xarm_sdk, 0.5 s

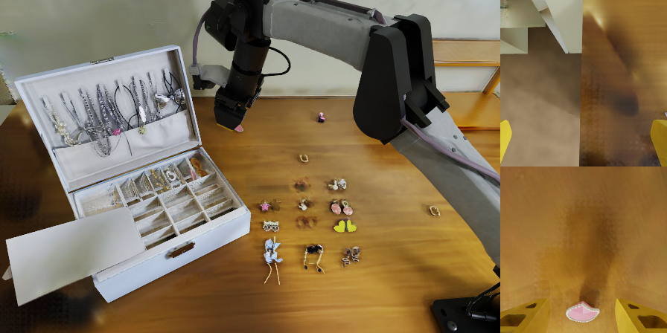R 434 -45 31, 11 20 -97, 91 -42 2, 44. L 270 445 304, 46 -1 -89, 0 -100 1, 94. Camera -119 -15 453, 69 -10 -71, -9 -99 4
right.set_servo_cartesian([434.2, -45.3, 31.4, 179.0, -13.3, 65.3])
right.set_gripper_position(396)
left.set_servo_cartesian([270.3, 444.7, 303.8, 179.2, -27.4, 0.4])
left.set_gripper_position(850)

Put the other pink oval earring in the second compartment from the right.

right.set_servo_cartesian([432.1, -50.3, 11.2, 180.1, -11.1, 65.1])
right.set_gripper_position(401)
left.set_servo_cartesian([270.2, 444.9, 303.9, 179.2, -27.5, 0.5])
